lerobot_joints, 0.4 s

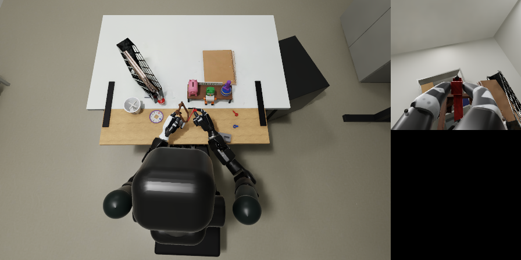R joints -23 -17 38 3 52 -14 0, 440 -27 223, 32 68 66, 93 -11 -34, 13, tips 6 57 209, 13 87 202, -3 55 138, -25 64 135, -47 75 136. L joints -13 8 -23 -1 -36 -7 2, 423 46 191, 29 -49 82, 93 -5 -35, 25, tips 8 52 191, 17 131 185, 25 88 133, 47 96 126, 69 107 120. Camera 31 -35 1120, 32 0 -95, 4 -100 1
{"right_j1.pos": -23.0, "right_j2.pos": -16.5, "right_j3.pos": 38.0, "right_j4.pos": 3.1, "right_j5.pos": 51.6, "right_j6.pos": -13.7, "right_j7.pos": -0.4, "right_grip.pos": 13, "right_thumb_x.pos": 5.6, "right_thumb_y.pos": 56.9, "right_thumb_z.pos": 209.5, "right_index_x.pos": 12.8, "right_index_y.pos": 86.5, "right_index_z.pos": 201.7, "right_middle_x.pos": -2.5, "right_middle_y.pos": 54.6, "right_middle_z.pos": 137.7, "right_ring_x.pos": -25.3, "right_ring_y.pos": 63.6, "right_ring_z.pos": 135.3, "right_little_x.pos": -47.3, "right_little_y.pos": 75.0, "right_little_z.pos": 135.5, "left_j1.pos": -13.2, "left_j2.pos": 8.3, "left_j3.pos": -22.9, "left_j4.pos": -1.3, "left_j5.pos": -36.2, "left_j6.pos": -6.6, "left_j7.pos": 2.0, "left_grip.pos": 27, "left_thumb_x.pos": 7.7, "left_thumb_y.pos": 52.1, "left_thumb_z.pos": 190.8, "left_index_x.pos": 16.5, "left_index_y.pos": 131.0, "left_index_z.pos": 184.9, "left_middle_x.pos": 25.2, "left_middle_y.pos": 88.3, "left_middle_z.pos": 133.3, "left_ring_x.pos": 47.0, "left_ring_y.pos": 95.6, "left_ring_z.pos": 126.1, "left_little_x.pos": 68.8, "left_little_y.pos": 106.5, "left_little_z.pos": 120.3}

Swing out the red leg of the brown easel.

{"right_j1.pos": -22.9, "right_j2.pos": -16.4, "right_j3.pos": 38.1, "right_j4.pos": 3.0, "right_j5.pos": 51.6, "right_j6.pos": -13.9, "right_j7.pos": 0.5, "right_grip.pos": 0, "right_thumb_x.pos": 5.6, "right_thumb_y.pos": 56.9, "right_thumb_z.pos": 209.5, "right_index_x.pos": 12.8, "right_index_y.pos": 86.4, "right_index_z.pos": 201.6, "right_middle_x.pos": -2.5, "right_middle_y.pos": 54.6, "right_middle_z.pos": 137.7, "right_ring_x.pos": -25.3, "right_ring_y.pos": 63.6, "right_ring_z.pos": 135.3, "right_little_x.pos": -47.3, "right_little_y.pos": 75.0, "right_little_z.pos": 135.5, "left_j1.pos": -13.1, "left_j2.pos": 8.3, "left_j3.pos": -22.6, "left_j4.pos": -0.9, "left_j5.pos": -36.1, "left_j6.pos": -6.4, "left_j7.pos": 2.7, "left_grip.pos": 0, "left_thumb_x.pos": 10.0, "left_thumb_y.pos": 67.9, "left_thumb_z.pos": 194.9, "left_index_x.pos": 16.8, "left_index_y.pos": 121.8, "left_index_z.pos": 182.3, "left_middle_x.pos": 25.2, "left_middle_y.pos": 88.3, "left_middle_z.pos": 133.3, "left_ring_x.pos": 47.0, "left_ring_y.pos": 95.6, "left_ring_z.pos": 126.1, "left_little_x.pos": 68.8, "left_little_y.pos": 106.5, "left_little_z.pos": 120.3}
